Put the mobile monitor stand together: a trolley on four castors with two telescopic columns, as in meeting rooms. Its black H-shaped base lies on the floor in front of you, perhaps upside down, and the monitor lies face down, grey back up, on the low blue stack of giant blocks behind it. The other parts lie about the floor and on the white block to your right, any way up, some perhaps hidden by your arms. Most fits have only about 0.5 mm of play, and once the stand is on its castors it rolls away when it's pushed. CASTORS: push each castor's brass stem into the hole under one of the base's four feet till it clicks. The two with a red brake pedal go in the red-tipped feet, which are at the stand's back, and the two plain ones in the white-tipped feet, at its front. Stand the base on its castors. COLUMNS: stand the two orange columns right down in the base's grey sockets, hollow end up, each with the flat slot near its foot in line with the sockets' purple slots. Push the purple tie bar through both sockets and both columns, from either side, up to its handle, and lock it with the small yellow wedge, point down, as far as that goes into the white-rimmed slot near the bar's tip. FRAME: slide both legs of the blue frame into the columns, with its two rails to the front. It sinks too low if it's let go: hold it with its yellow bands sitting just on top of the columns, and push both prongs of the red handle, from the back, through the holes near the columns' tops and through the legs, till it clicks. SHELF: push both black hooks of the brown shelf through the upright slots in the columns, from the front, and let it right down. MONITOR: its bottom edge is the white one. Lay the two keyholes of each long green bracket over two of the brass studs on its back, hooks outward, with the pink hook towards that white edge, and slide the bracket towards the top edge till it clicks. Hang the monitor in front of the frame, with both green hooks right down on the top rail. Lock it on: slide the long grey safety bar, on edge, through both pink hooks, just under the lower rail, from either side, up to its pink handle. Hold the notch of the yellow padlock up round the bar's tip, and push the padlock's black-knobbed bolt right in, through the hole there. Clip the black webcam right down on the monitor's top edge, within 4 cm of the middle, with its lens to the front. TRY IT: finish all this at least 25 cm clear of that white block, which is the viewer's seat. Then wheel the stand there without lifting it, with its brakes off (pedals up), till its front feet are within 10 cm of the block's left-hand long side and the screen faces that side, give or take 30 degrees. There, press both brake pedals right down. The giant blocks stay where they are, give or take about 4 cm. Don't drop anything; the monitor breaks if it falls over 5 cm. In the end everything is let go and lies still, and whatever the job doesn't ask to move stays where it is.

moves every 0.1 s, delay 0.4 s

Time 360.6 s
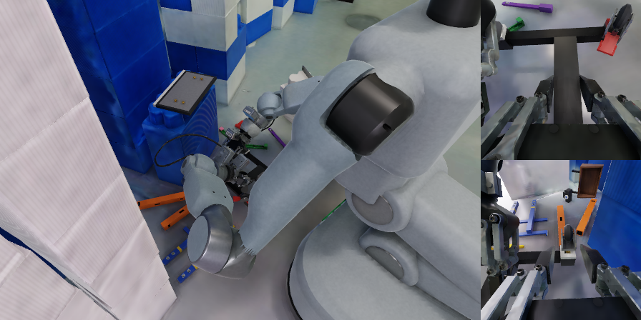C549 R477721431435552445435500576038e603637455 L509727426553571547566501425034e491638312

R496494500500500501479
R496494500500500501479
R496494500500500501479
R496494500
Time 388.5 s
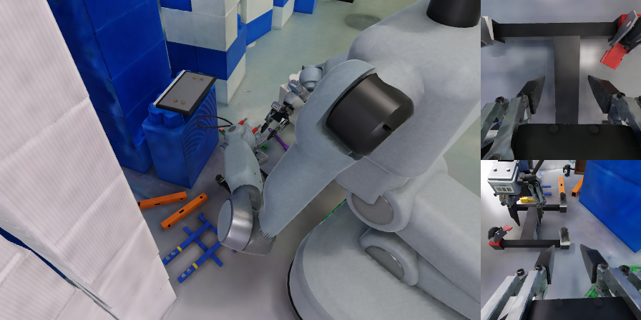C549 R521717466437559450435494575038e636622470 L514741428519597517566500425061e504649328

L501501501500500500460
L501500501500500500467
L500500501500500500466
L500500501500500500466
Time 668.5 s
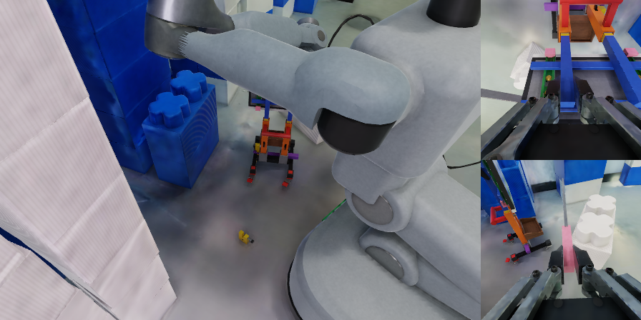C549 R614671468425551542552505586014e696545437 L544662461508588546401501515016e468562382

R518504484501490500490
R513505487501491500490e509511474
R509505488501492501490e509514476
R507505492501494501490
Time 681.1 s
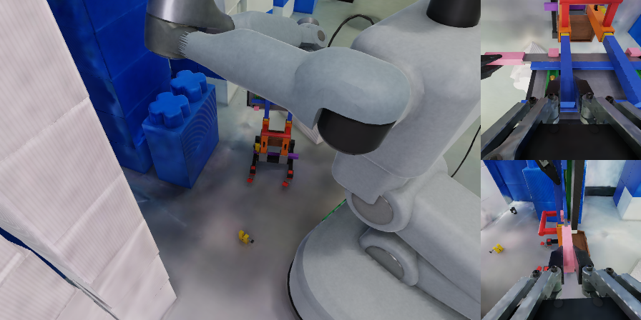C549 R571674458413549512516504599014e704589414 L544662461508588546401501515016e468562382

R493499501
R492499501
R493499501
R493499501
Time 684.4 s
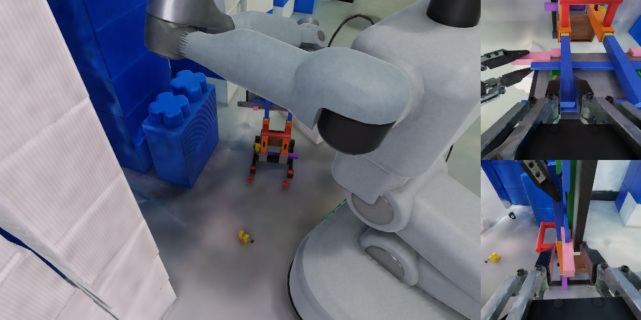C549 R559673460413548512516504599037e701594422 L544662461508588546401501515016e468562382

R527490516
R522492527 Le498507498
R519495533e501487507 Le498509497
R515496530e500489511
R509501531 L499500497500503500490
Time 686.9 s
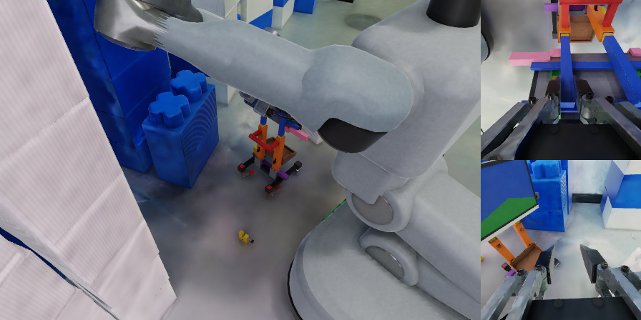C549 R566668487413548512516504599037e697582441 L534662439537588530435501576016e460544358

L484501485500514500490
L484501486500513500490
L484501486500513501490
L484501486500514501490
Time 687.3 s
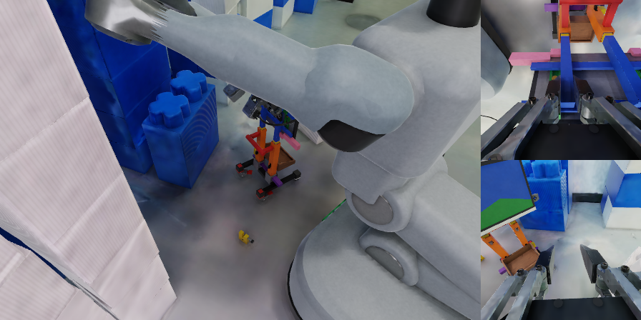C549 R566669487413548512516504599037e698582441 L529662432542588521453501588016e460540354

L484501486499514500490
L483501487499514500490
L483501487500514501490
L484501487500514501490
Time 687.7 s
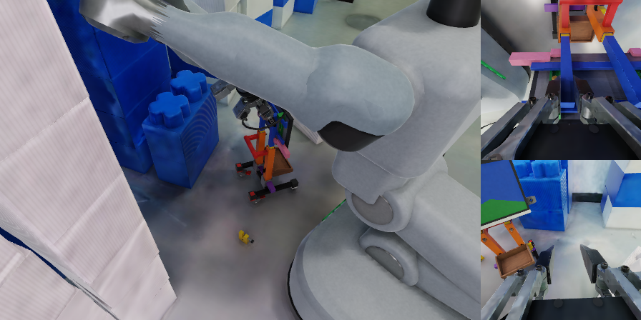C549 R567669487413548512516504599037e698582441 L524662426546588512474500596016e461538352

L484501488500514501490
L484501488500514500490
L484501488500514500490
L490501494500508500490
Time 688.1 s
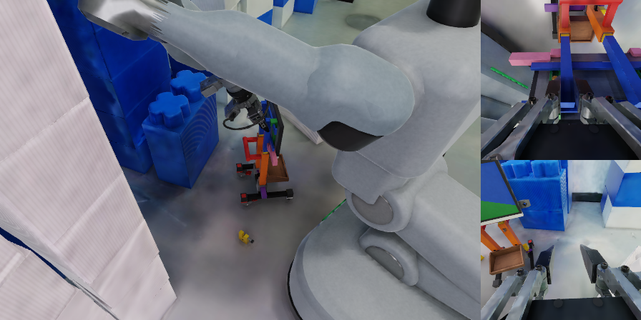C549 R567669487413548512516504599037e698582441 L519662420547588502495501600016e461537352

L492501495500507501490
L491501493500509501490
L489501493499508501490
L493501497500504500490
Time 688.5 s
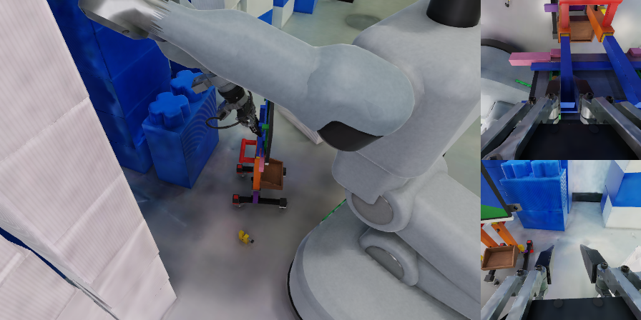C549 R567669487413548512516504599037e698582441 L514662416547588493513501599016e461537352

L494501497500504500490
L493501496500506500490
L492501495500506500490
L493501495500506500490
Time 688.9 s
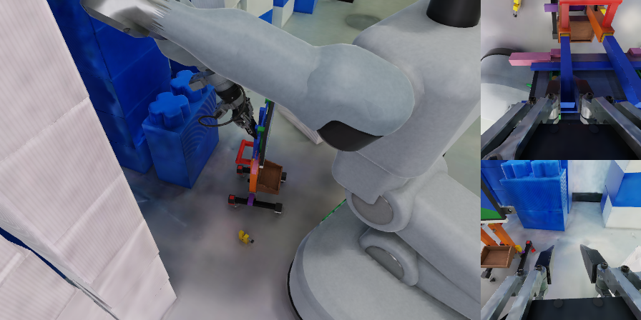C549 R567669487413548512516504599037e698582441 L511662414545588488523501597016e461537353

L494501496500505500490
L496501498e497506498
L498501499e497506498
hold
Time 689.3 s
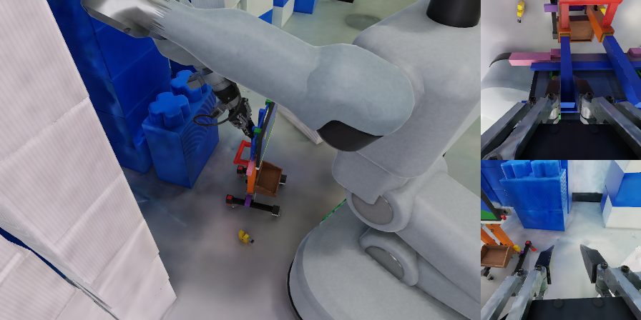C549 R567669487413548512516504599037e698582441 L509662412545588485532500595016e461538353

hold
hold
hold
hold
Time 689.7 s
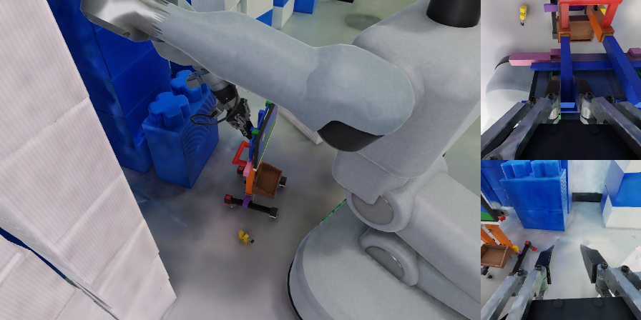C549 R567669487413548512516504599037e698582441 L509662411544588484534500594016e461539353

hold
hold
L499501500500500501518
L499501500500500501518
L499500500499500500516
L500500500499500500506
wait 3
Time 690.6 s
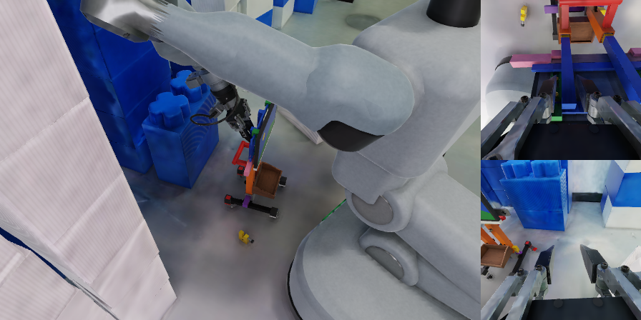C549 R567669487413548512516504599037e698582441 L508662411544588483534501594032e461539353

hold
L493486502
L486473504
L483473508500496501500
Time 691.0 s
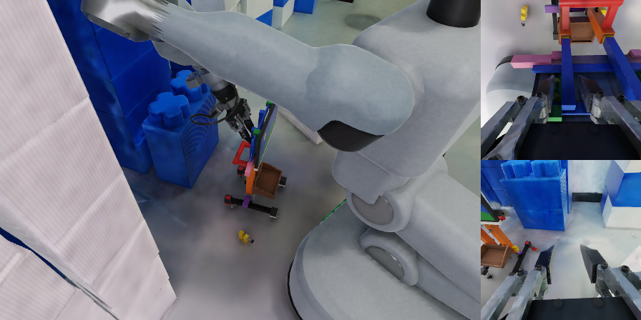C549 R567669487413548512516504599037e698582441 L508662412544588483534501594033e461538353

L485480506498492503500e500495489
L488492500494487504500e499498492
L491499499493484504500
L491504496492483505500
L492506495492483505500
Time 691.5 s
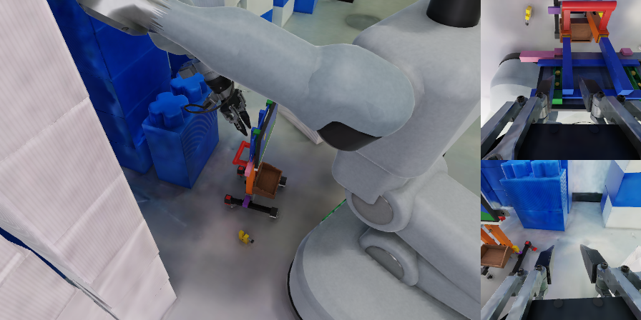C549 R567669487413548512516504599037e698582441 L503653412543589482529505596033e462535351

L493509494492484505500
L493510493492484505500
L494512493491483505500
L494513493491483505500
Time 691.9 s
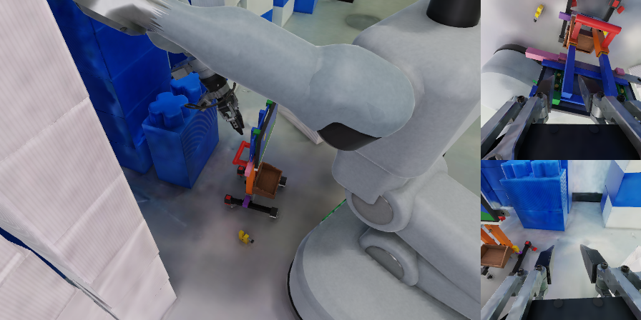C549 R567669487413548512516504599037e698582441 L500654412541589483504517599033e462534349

L495516492492484504500
L494517491492483504500
L495519490491483505500
L495519491491483505500
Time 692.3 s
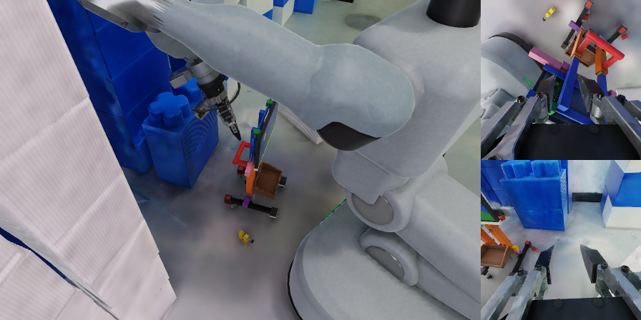C549 R567669487413548512516504599037e698582441 L497659409539590482478528593033e462534351

L496521491492483505500
L495522490492483505500
L496523489491484504507
L496524489491484504507
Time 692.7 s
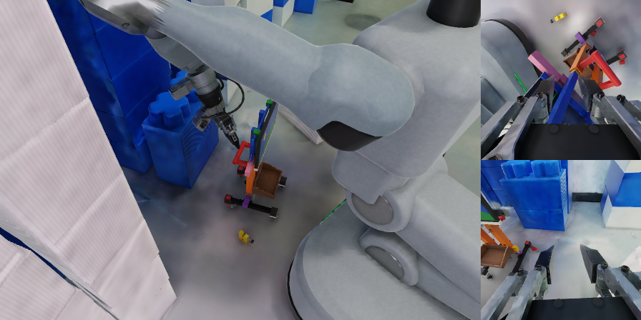C549 R567669487413548512516504599037e698582441 L495666406537591481454536581033e462537353

L496525490492483505505
L497525489492483505500
L498525489491483504500e503506518
L498526490492483504500e506503523
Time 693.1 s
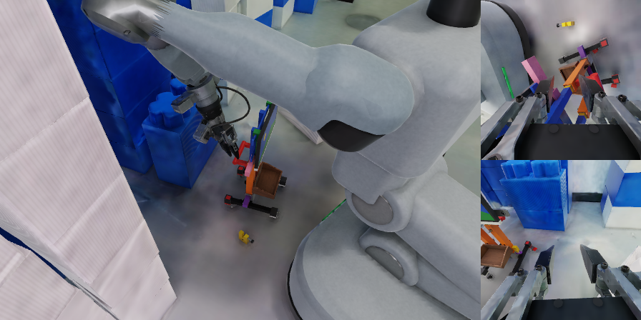C549 R567669487413548512516504599037e698582441 L493675402536591479433541562038e461541355

L494528488491484506500
L495528486491484505500
L499528488491484504500
L499527490492483505500e506511521
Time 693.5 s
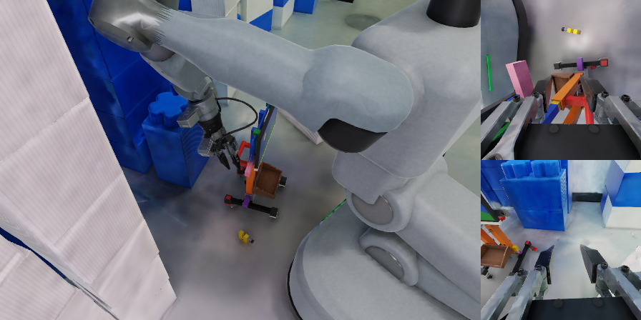C549 R567669487413548512516504599037e698582441 L493685399536591478418542538039e460546359

L499528490492483505500e509508526
L495528487491484506500
L496529486491484505500
L499528488491484505500e508516522
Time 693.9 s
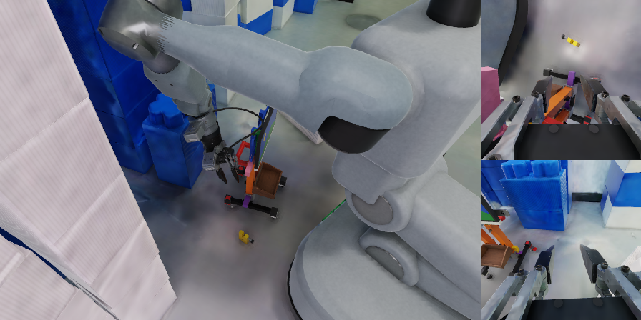C549 R567669487413548512516504599037e698582441 L493696394536590475409540510039e460552364

L500528489491483505500e513514528
L497528488492484506500
L496529486492484506500
L499528488491484505500e509521518
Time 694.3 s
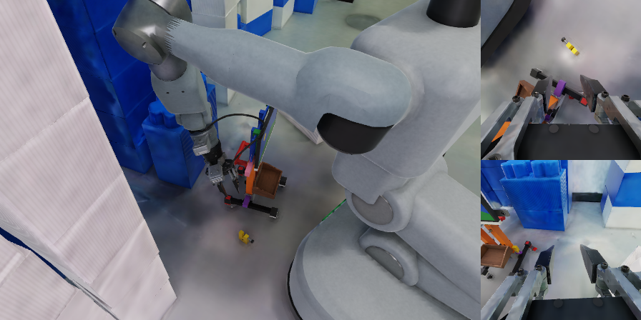C549 R567669487413548512516504599037e698582441 L493707389536589473407533482039e463558372

L500527490491484505500e511521519
L498526490492485506500
L497516492495491504500
L499514494496492503500
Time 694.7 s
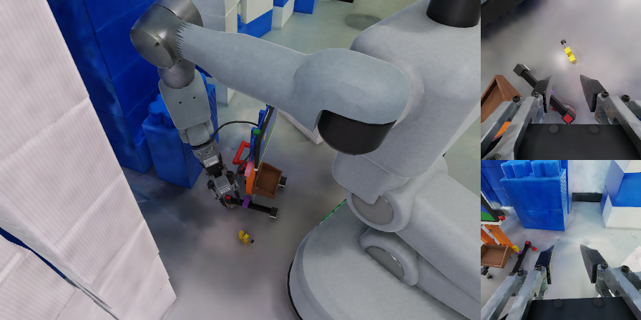C549 R567669487413548512516504599037e698582441 L494718385537588471413522456039e466565379

L500514496495490503500
L500515493495491503500
L499509496497494502500
L499508497498495502500
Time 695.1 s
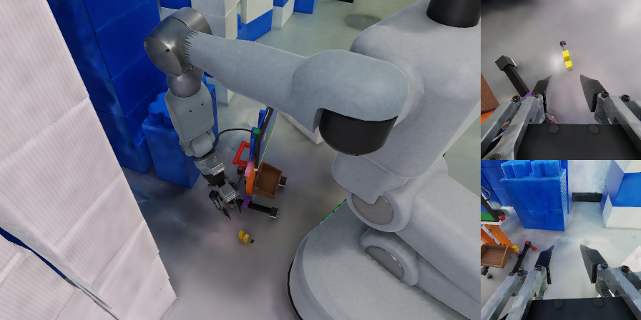C549 R567669487413548512516504599037e698582441 L494725383538588469421513440039e469572383

L499508497498495502500e496509493
L499508496497495502500e495510492
L501508499498494502500
L502507500498494502500
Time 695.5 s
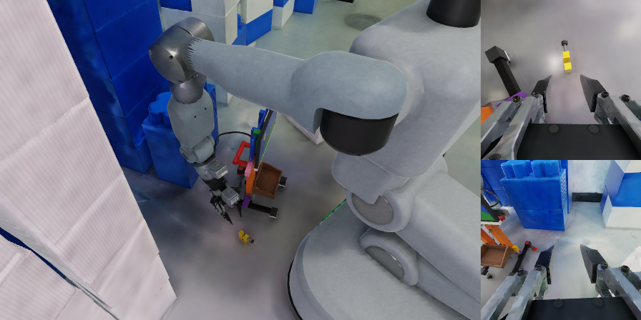C549 R567669487413548512516504599037e698582441 L495730381538587469428507431039e469577384

L501507498498495502500
L499505499499497501500e496507493
L498503499e496505493
L499501501
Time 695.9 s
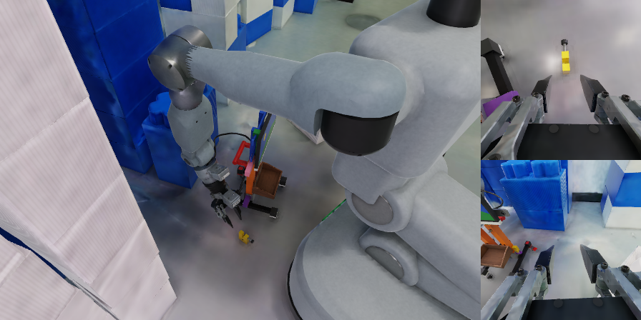C549 R567669487413548512516504599037e698582441 L496733379539587468433503426039e468580382

hold
hold
hold
L503508498
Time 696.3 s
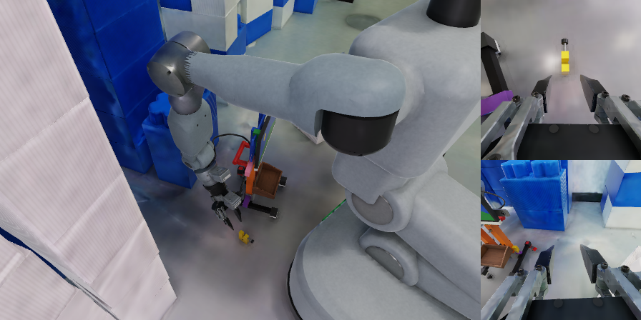C549 R567669487413548512516504599037e698582441 L496734379539587468435501424039e468582381

L506514496
L506512495
L504510497
L503510499e498511492
L504509498e497511491
L503505500
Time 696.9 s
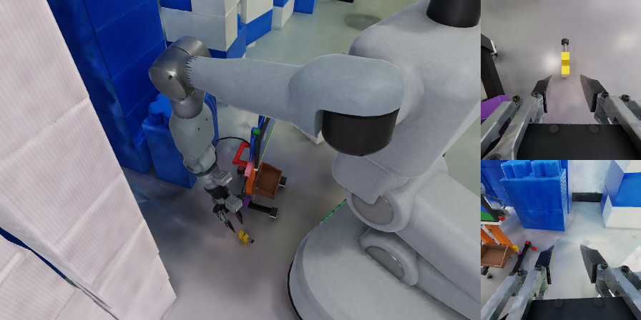C549 R567669487413548512516504599037e698582441 L497737377539586468435501424039e468585380

L502505499
L501506498
L502507498
L502507499
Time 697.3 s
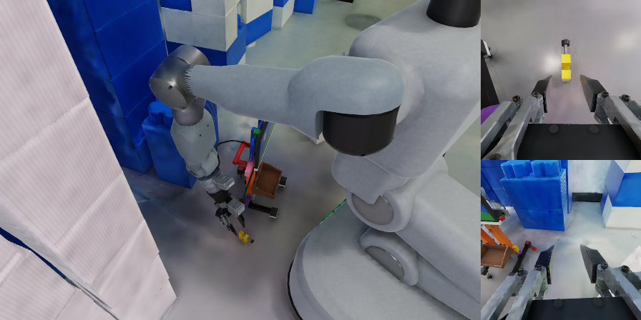C549 R567669487413548512516504599037e698582441 L499740376539586468435501424039e468588378

L502505500
L501502501500500500460e499504496
L500501502500500500460e498503496
L500500501500499500471
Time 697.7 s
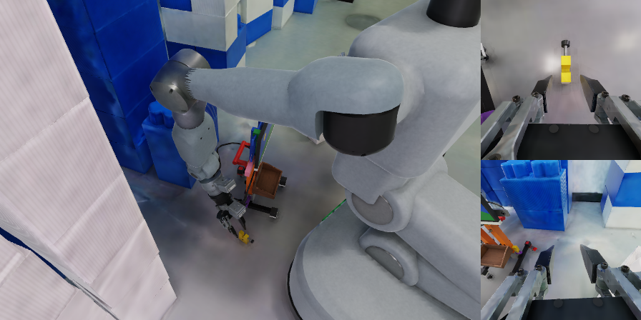C549 R567669487413548512516504599037e698582441 L500743375539587468435501424039e468590378

L500500500500500500488
L500500500500500500488
L500500500500500500488
hold
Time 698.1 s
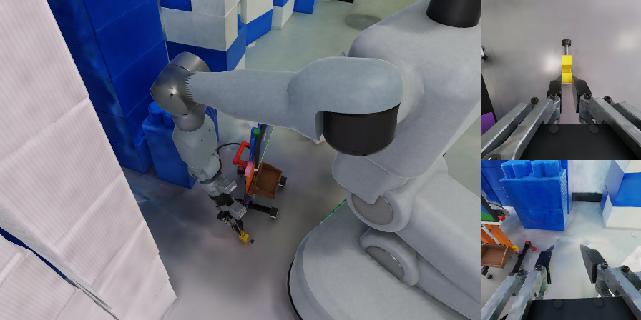C549 R567669487413548512516504599037e698582441 L500743375539586468435501424013e468591377

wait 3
R492501487499497499469 L499490500
R485502474499494497469 L497481501
R479500466498492497478 L495475502501500501490
R486499477499494499500 L497484500
R487500478499495498500e488485522 L491484502502500502490
R484502472498494497500e480477532 L484481506504500503490
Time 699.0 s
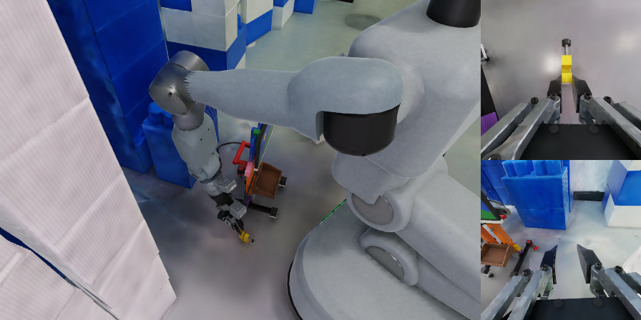C549 R564670482414550509513505599010e696580443 L500740376539586468435501424013e467588376

R479501463497491497500 L478476510505500504490
R488502476498494498500 L487485506503500503490
R489501477499494498500 L485485508504500503490
R485502472498494497500 L479480510506500504490
